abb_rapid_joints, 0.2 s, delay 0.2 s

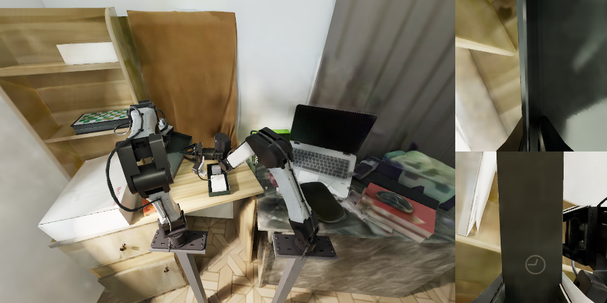R joints 47 124 73 59 -50 -108, 280 258 214, -13 99 9, -38 -13 91, 31. L joints 25 77 79 -68 0 35, 275 356 230, 39 17 -91, -13 -96 -24, 10. Camera -323 7 652, 82 7 -57, 6 -100 -3
T_ROB_R: MoveAbsJ [46.9,124.1,72.9,58.8,-50.3,-107.5], vmax, fine, tool0;
T_ROB_R: g_MoveTo 31.4;
T_ROB_L: MoveAbsJ [24.6,76.7,79.1,-67.5,0.3,35.1], vmax, fine, tool0;
T_ROB_L: g_MoveTo 9.9;

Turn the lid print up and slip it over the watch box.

T_ROB_R: MoveAbsJ [46.8,124.1,72.8,59.3,-50.6,-107.3], vmax, fine, tool0;
T_ROB_R: g_MoveTo 22.1;
T_ROB_L: MoveAbsJ [24.7,76.6,80.8,-69.9,0.6,35.0], vmax, fine, tool0;
T_ROB_L: g_MoveTo 23.8;
